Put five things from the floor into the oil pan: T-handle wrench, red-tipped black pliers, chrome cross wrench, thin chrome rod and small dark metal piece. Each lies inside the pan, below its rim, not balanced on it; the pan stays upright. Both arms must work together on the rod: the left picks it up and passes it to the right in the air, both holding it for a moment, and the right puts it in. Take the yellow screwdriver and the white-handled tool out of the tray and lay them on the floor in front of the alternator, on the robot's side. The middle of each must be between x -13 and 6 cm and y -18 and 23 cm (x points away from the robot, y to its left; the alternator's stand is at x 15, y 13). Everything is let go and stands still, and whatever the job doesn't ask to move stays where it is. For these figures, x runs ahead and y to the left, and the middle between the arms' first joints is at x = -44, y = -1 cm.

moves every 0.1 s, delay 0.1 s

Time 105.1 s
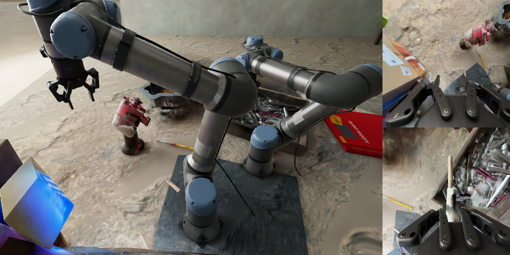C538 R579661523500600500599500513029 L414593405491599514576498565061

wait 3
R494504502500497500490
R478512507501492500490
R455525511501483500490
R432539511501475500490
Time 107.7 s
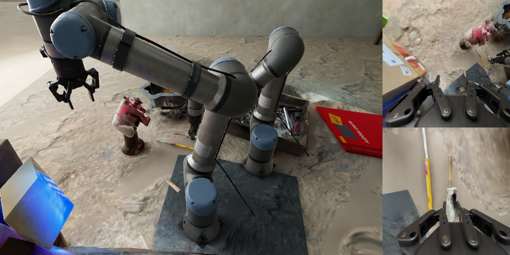C538 R505712499495600501535500594029 L414593405491599514576498565061

R501507500
R500504500
R500504500500500500514
R500501500500500500513
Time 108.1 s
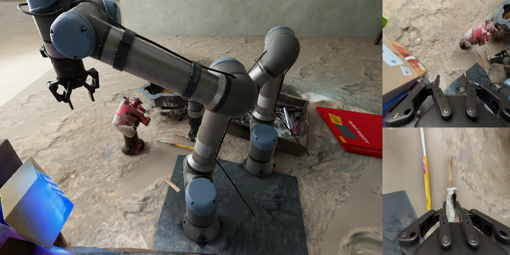C538 R505715499495600501535500594029 L414593405491599514576498565061

R500500500500500500513
hold
R501488500
R501477499
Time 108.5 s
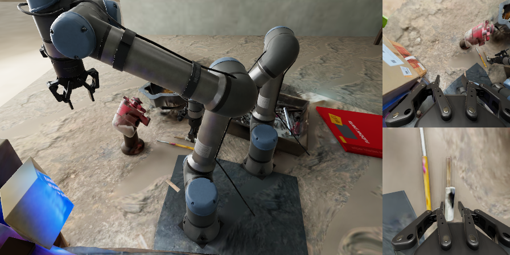C538 R506715499495600501535500594042 L414593405491599514576498565061

R501462498
R502456497
R504449495500500500519
R506446493500500500519
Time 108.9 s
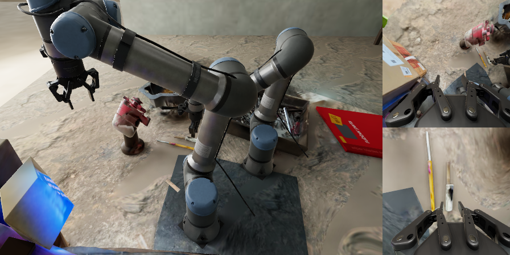C538 R507703498496600501535500594042 L414593405491599514576498565061

R508446490500500500518
R510446489500500501506
R512447487
R513447486
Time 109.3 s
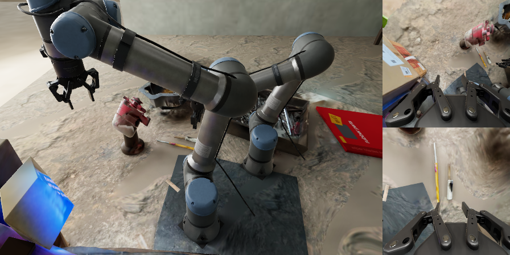C538 R510684495496600501535500594061 L414593405491599514576498565061

R508467490
R503485496
hold
hold
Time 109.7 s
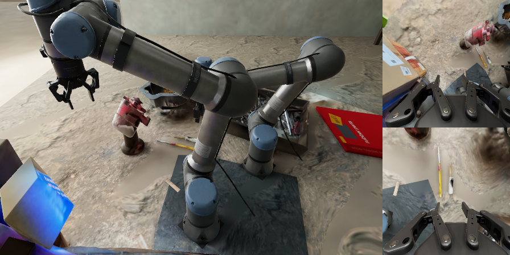C538 R512673492495600501535501594061 L414593405491599514576498565061

hold
hold
hold
hold
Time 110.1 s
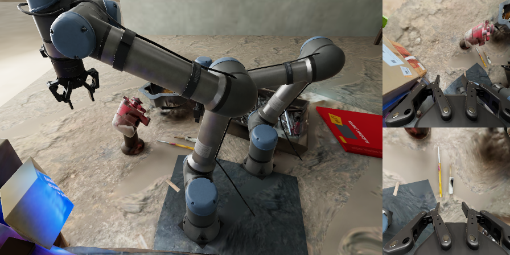C538 R513673492495600501535501594061 L414593405491599514576498565061

hold
hold
hold
hold
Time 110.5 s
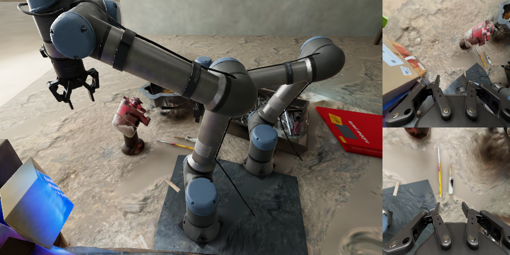C538 R512673492495600501535500594061 L414593405491599514576498565061

hold
hold
hold
hold
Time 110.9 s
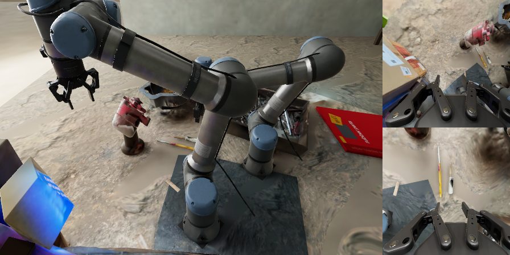C538 R512673492495600501535500594061 L414593405491599514576498565061

done
